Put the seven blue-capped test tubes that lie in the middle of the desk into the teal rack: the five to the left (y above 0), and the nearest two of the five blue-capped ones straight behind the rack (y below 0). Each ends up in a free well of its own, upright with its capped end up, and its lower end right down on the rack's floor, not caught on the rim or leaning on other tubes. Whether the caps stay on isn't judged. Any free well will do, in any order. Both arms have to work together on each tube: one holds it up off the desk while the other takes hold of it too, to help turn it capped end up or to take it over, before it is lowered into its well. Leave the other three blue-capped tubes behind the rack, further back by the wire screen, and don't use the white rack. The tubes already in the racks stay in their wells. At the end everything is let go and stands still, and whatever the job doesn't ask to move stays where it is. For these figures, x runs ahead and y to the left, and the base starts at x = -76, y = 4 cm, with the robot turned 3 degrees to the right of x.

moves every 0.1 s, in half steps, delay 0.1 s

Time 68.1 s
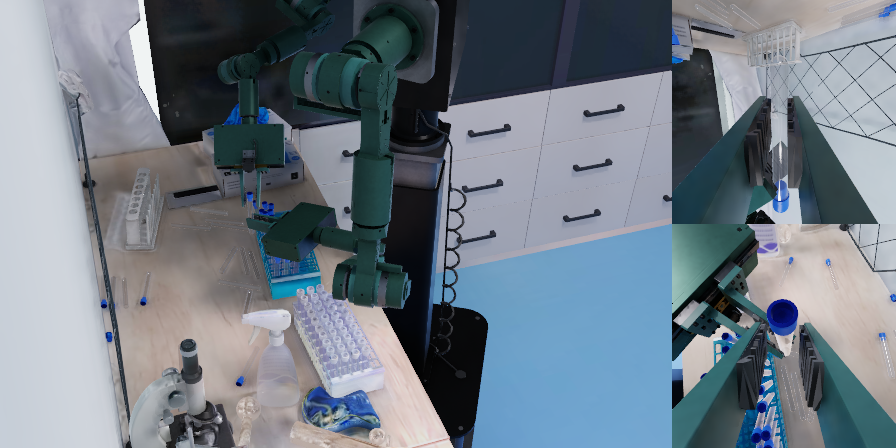C537 R454779637502577436400501497018e489719745 L453788636415517550449499414011e507746536 E512565

R500500500500500500493
R500498500500500500495 L500500500500500500490
R500500500500500500495
L500500500498500500504
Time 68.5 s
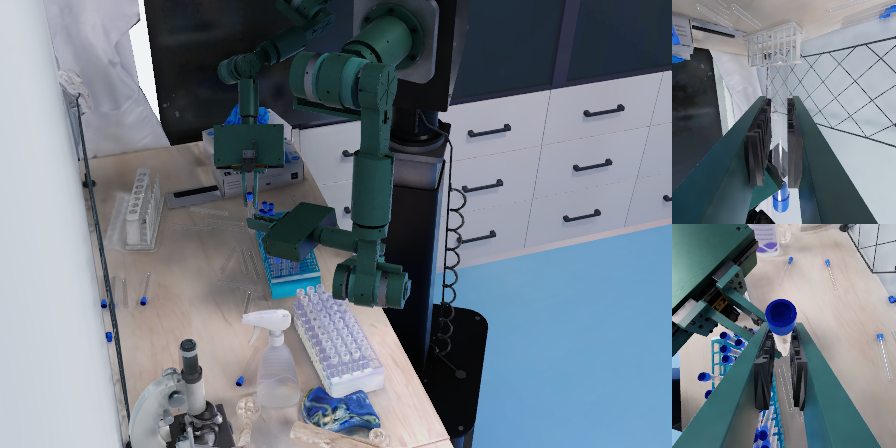C537 R454779637502577436400500496012e489719745 L454788636415517550449500414011e507746536 E512565

hold
L500498500500500502490
hold
L500500500498500500504
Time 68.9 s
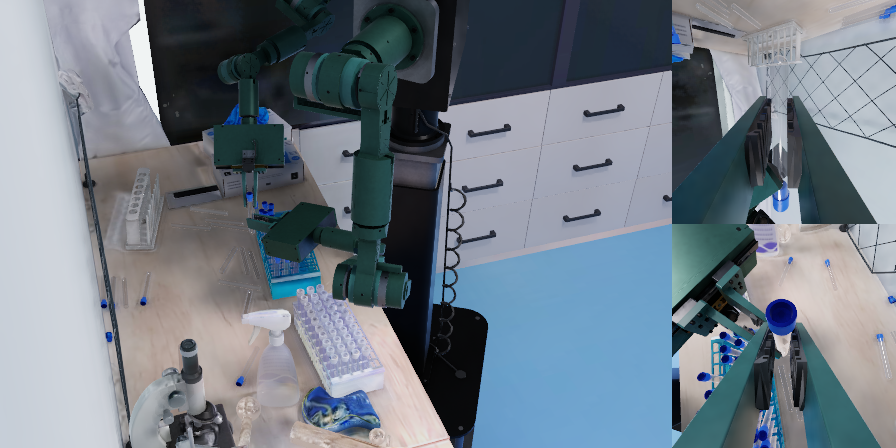C537 R454779637502577436400499496012e489719745 L454788636415517550449501414010e507746536 E512565

hold
L500500500500500502490
hold
L500500500498500500504
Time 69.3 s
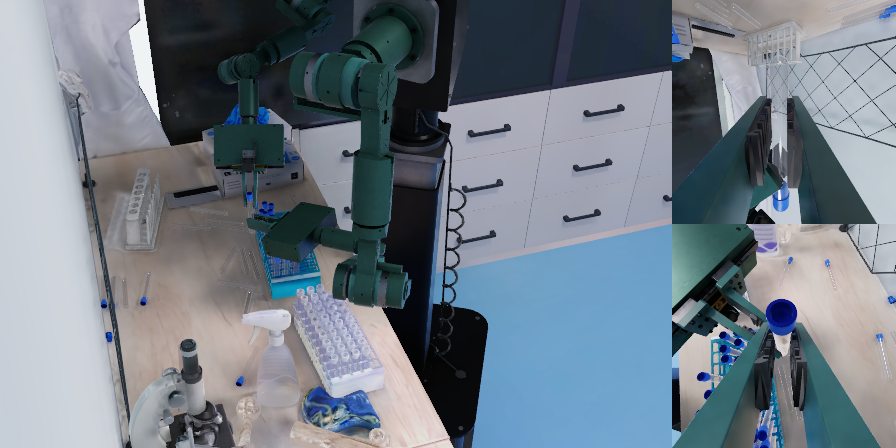C537 R454779637502577436400499496011e489719745 L454788636415517550449500414010e507746536 E512565

hold
L504500498500500500537
L506498496500500500537
L531494475510498486528
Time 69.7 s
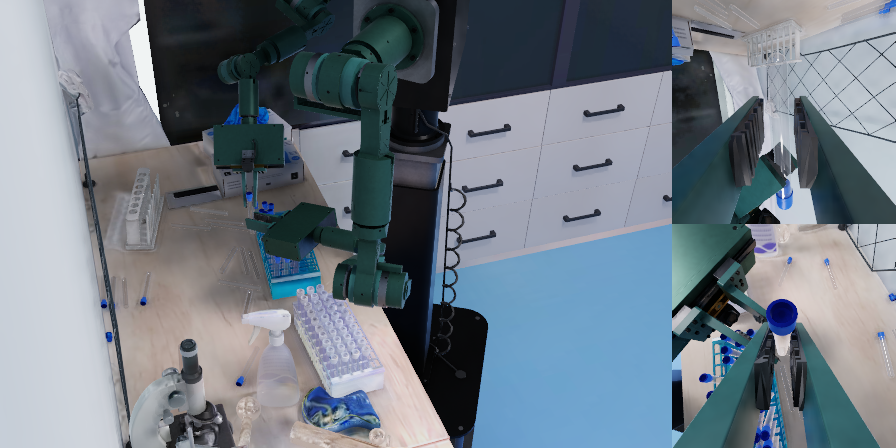C537 R454779637502577436400501498011e489720745 L454788637415517550449497414025e507745535 E512565

L559492455515498474516
R502500504 L548506433521492452505
R504500506 L526520419527486435500
R514500518 L508528418526480433500
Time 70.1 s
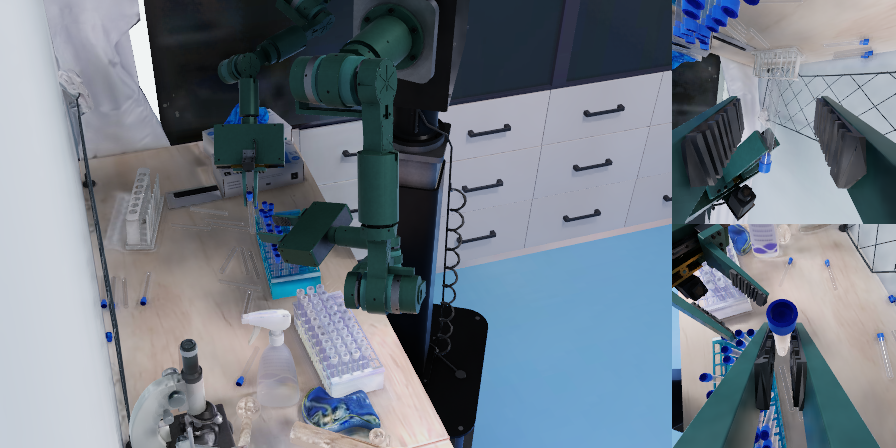C537 R454778637502576435400500497011e489720746 L463788626420533551454521414047e512740524 E512565

R523500531500496500490e495512542 L494530424525476433500
R533502547502494500490e495516556 L490530430523472433500
R539502557502494500490 L491528432521468436500
R543502565500490500490 L491528434517464436500
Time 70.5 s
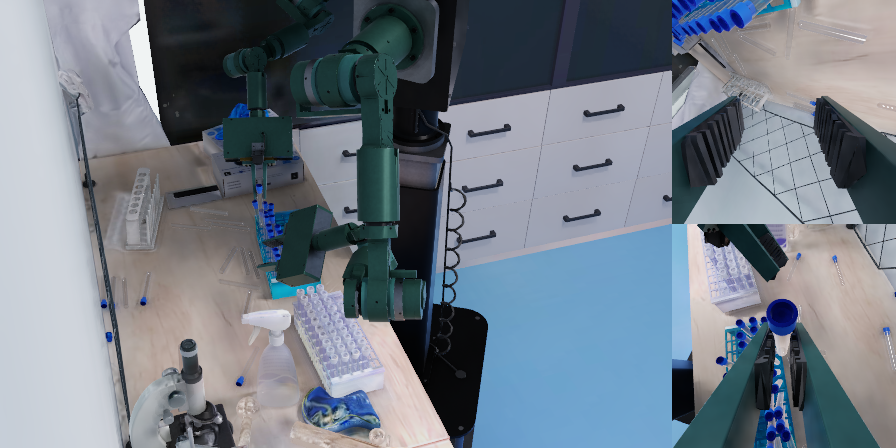C537 R460778644504576436400500494011e489723755 L462794610435561545489551414047e510730509 E512565

R550504571502490500490 L491526436515462438500
R550504571502490502490 L491528436511456440500
R552502571502488502490 L491530436507454440500
R547516567502490500490 L491530438503450444500
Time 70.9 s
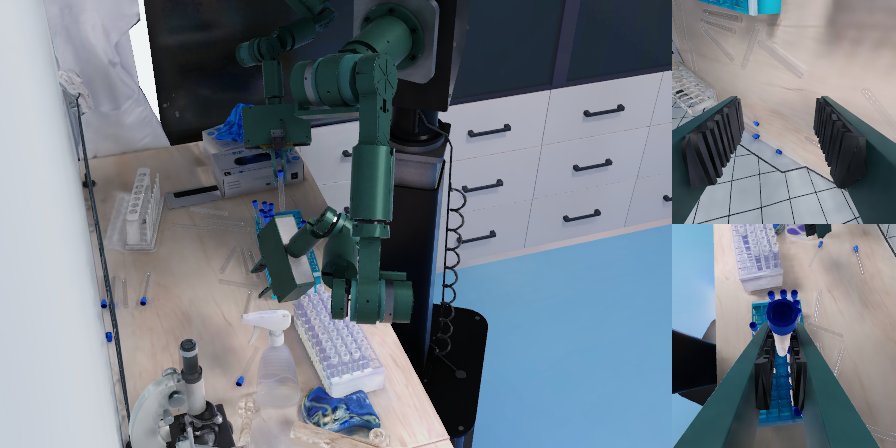C537 R471778659509577437401499486011e491728770 L461801596458584535538551423047e504724502 E512565

R543528563502490500490 L489532438499448446500
R529552539500490500490 L487540438497446448500
R510574516500492500490e534526501 L487546438491446450500
R506566504e530524489 L493556450489450454500
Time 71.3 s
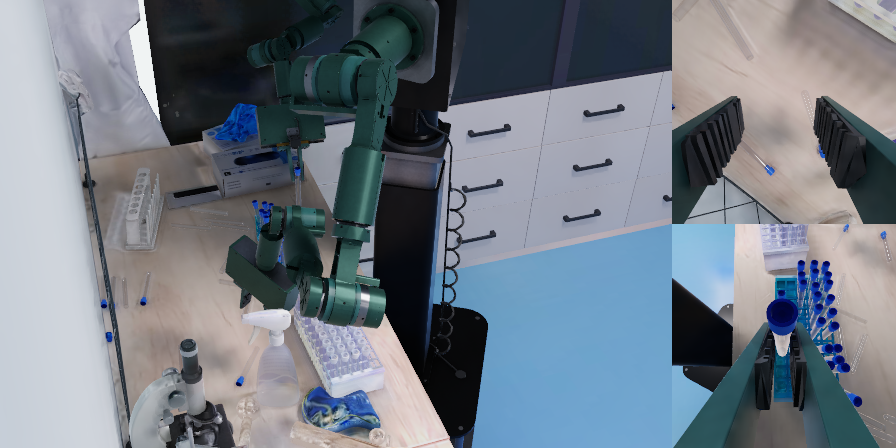C537 R478787670513578438402499478011e496731780 L458809582485597521580525445047e494723501 E512565

R504552500 L491562460487452462500
R500534500 L494550478491468476500e489528532
R500520500 L498534498498484490500
R500508500 L502518502498492496500
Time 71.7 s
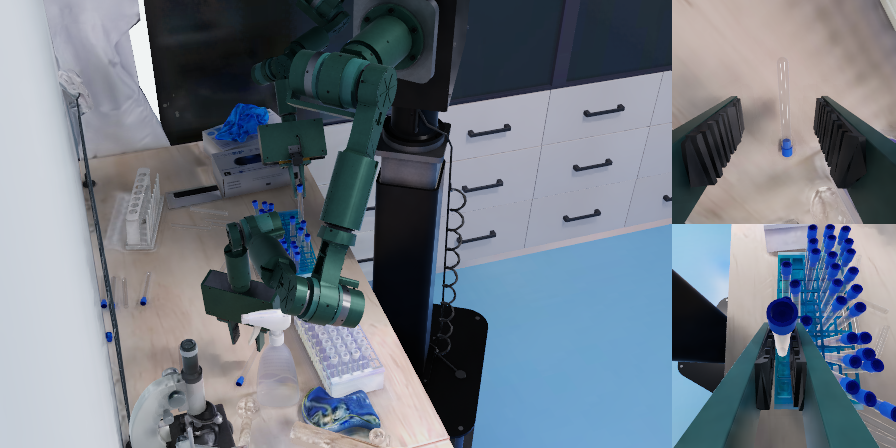C537 R479797670514578439403500477011e500735779 L456821573502599511595501468047e488727506 E512565

L502504502
hold
hold
hold
hold
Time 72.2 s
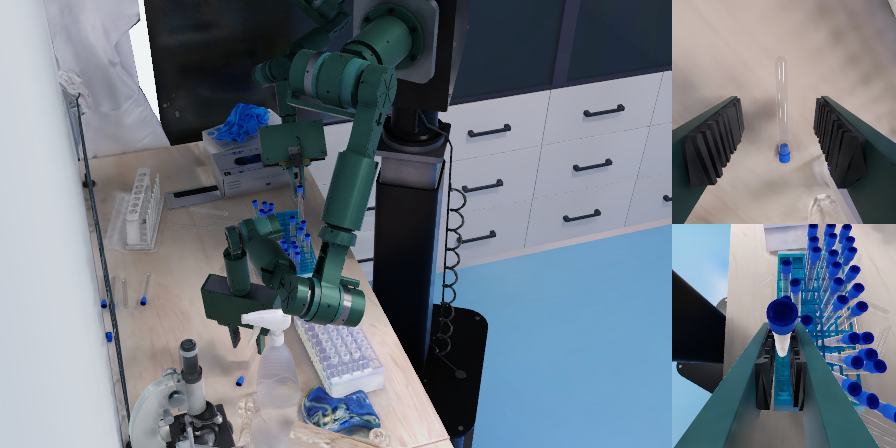C537 R479798670514578439403500477011e500735778 L456822574503599510595500469047e488729508 E512565

hold
R500500500500500500504
hold
R500500500500500500490
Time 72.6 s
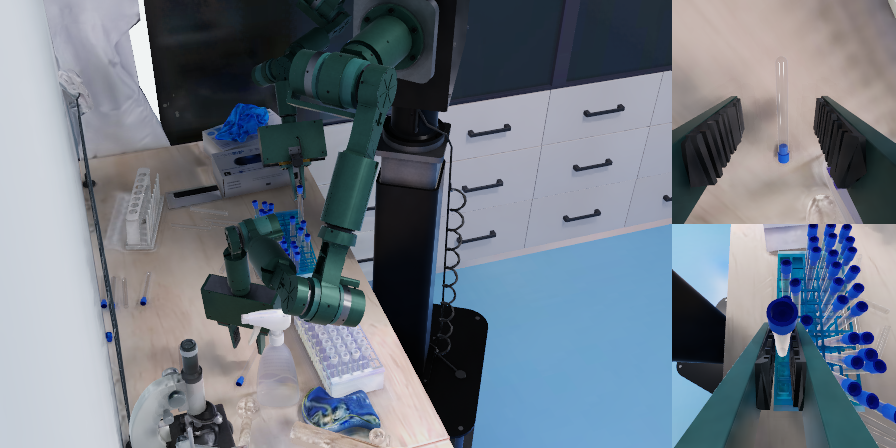C537 R479798670514578439403500477011e500735778 L456822574503599510595500470047e488729508 E512565

hold
R500500500500500500504
hold
R500500500500500500490
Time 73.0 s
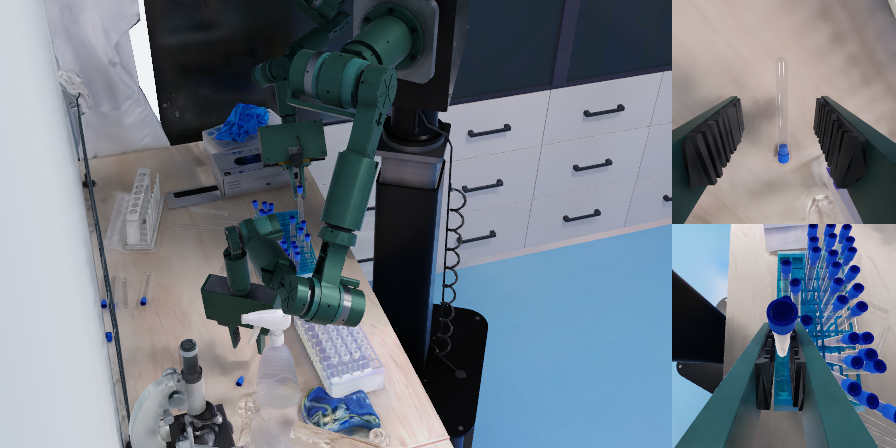C537 R479798670514578439403500477011e500735778 L456822574503599510595500470047e488729508 E512565

hold
R500504500500500500504 L500504500502500500477
R498510500 L500508500502498500477
R498520500500500502490 L502516500500498500486
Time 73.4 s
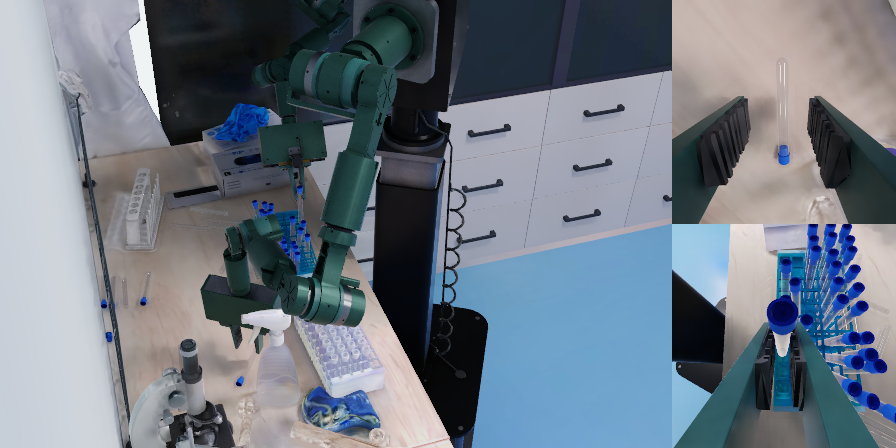C537 R479798670514578439403500477011e500735778 L456823574503599511596500471034e488729508 E512565

R498530500 L502524500500498500500
R500542500500500502504 L502530500502496500500
R500550500 L502534500
R500546500500500500490 L500528500
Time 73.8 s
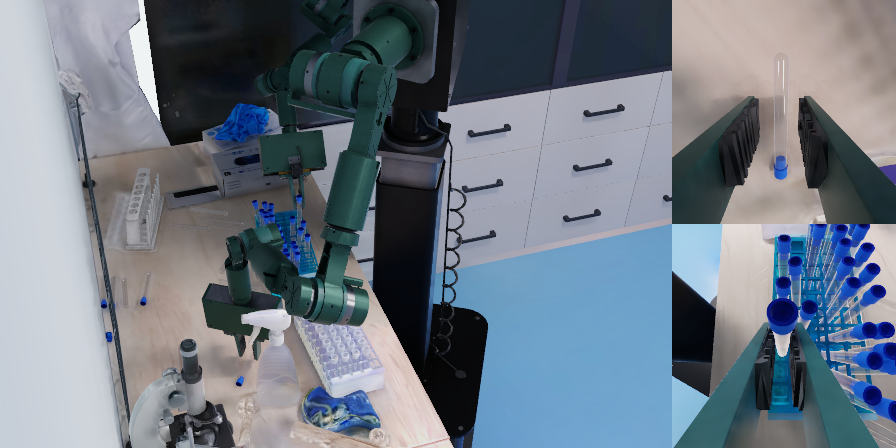C537 R478806670513578439403498477011e502737777 L456828573503599512596500473025e490730509 E512565

R502538498 L500520502
R502524498 L500512502
R500514498 L500508500
R500506500 L498504500
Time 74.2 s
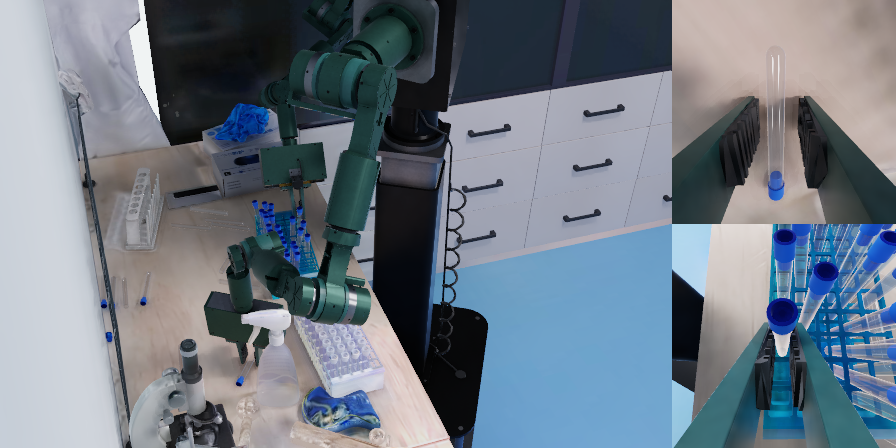C537 R478813670513578439403498477011e504738774 L457832573503599512596500473025e490731510 E512565

hold
hold
hold
hold
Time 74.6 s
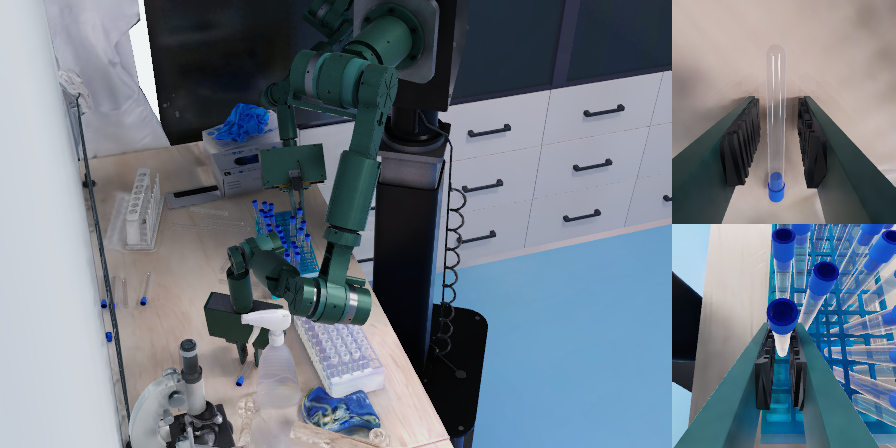C537 R478814670513578439403498477011e504738774 L457833573503599512596500473025e490731510 E512565

R500500500500500500514 L500500500500500500482
R500500500500500500512 L500500500500500500482
R500500500500500500507 L500500500500500500491
hold
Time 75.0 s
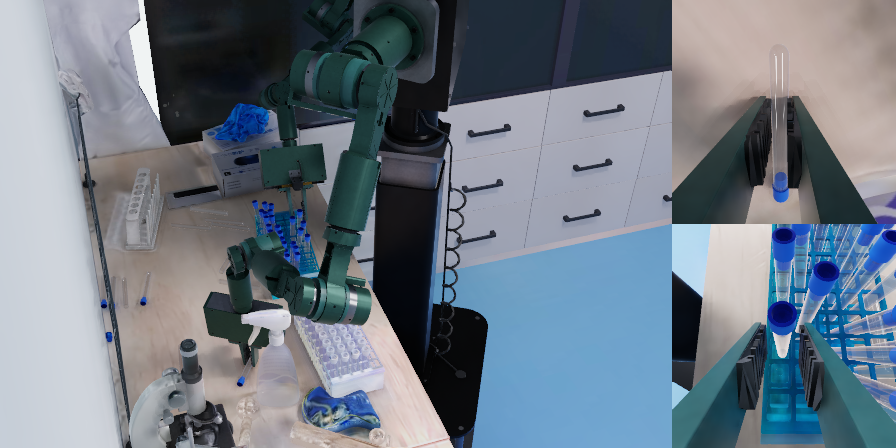C537 R478814670513578439403498477023e504738774 L456833573503599512596500473011e490731510 E512565

hold
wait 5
R500496504 L500486500
R498492510 L500470500
R494482520 L496436512504520508490
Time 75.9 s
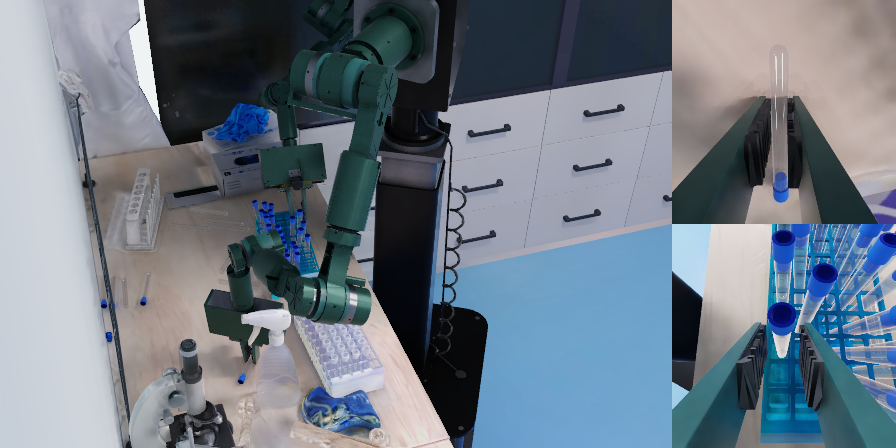C537 R478813670513578439403498477023e504738775 L457831574503599512596500473011e490731510 E512565

R493474528 L492408524506542518490
R494454522 L489414538509554528504
R496436512 L485426552509560536500
R488432496500504500500 L487438560507558540490
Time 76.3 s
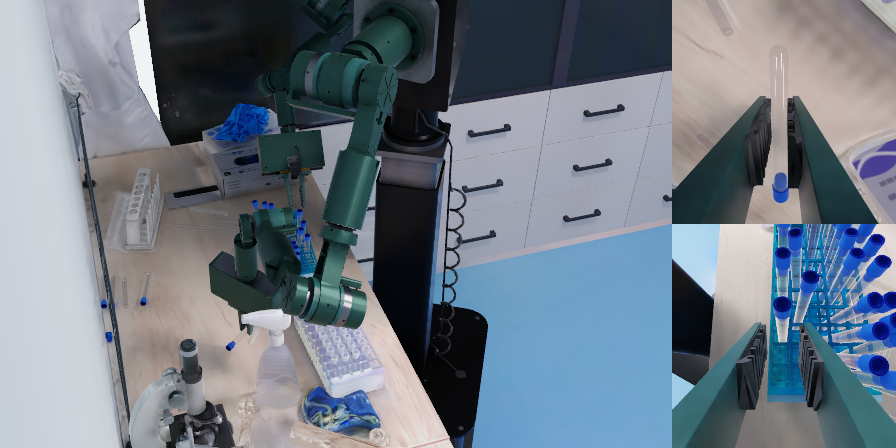C537 R477805675513578438403498478023e502736780 L455813581492598518581517444011e488726505 E512565

R484434482500506500500 L491448562507554542490
R473444469500506500500 L493456560505552546504
R467452457500508500500 L495462562503550550500
R465454449500508500500 L497468562499546554490e544520513
